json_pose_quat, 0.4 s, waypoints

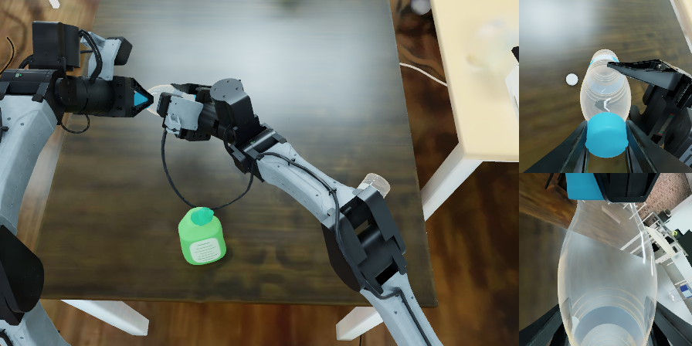R 526 184 159, 54 81 -25, 70 -26 67, 61. L 487 231 222, 50 -47 -73, -28 -88 38, 32. Camera 2 1 883, 45 1 -89, 3 -100 1
{"right": {"position": [0.526, 0.184, 0.159], "rotation": [0.068, -0.510, -0.606, -0.607], "gripper": 0.061}, "left": {"position": [0.487, 0.231, 0.222], "rotation": [0.227, 0.927, -0.078, 0.290], "gripper": 0.032}}

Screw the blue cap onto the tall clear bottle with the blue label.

{"right": {"position": [0.515, 0.196, 0.189], "rotation": [0.083, -0.479, -0.600, -0.636], "gripper": 0.050}, "left": {"position": [0.491, 0.224, 0.209], "rotation": [0.221, 0.938, -0.083, 0.254], "gripper": 0.021}}
